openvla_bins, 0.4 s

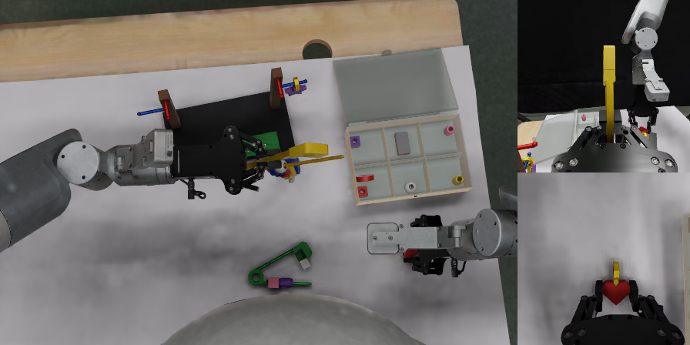R 241 117 1151, -30 16 94, 0 -99 17, 31. L 19 -18 985, 99 -4 -11, 3 99 -14, 8. Camera 1190, 0 -19 -98

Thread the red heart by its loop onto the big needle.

127 127 118 128 126 128 0 128 128 128 125 128 125 0
